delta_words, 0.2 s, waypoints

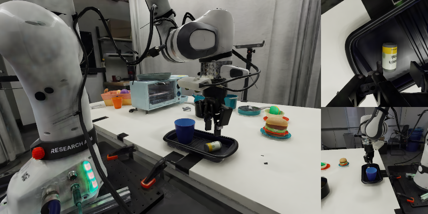R 159 214 483, -2 100 0, -29 -1 96, 47. Camera 289, -2 25 97, 100 6 0

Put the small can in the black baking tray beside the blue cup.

R left 1 up 62 near 3 tipright 1 open 41
